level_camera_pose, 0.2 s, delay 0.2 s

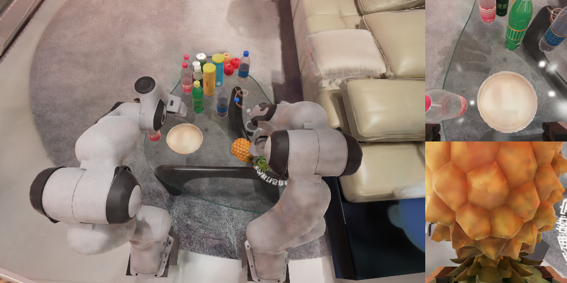R 216 1026 511, -38 75 -54, 71 61 35, 54. L -201 873 664, 6 95 32, 98 0 -19, 78. Camera 1175, 0 86 51, 100 0 0
R554757378462575446571561535054 L450718416506595532598500481078

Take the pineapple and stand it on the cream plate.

R539755387459570442579559517013 L461715410513589544596500472078
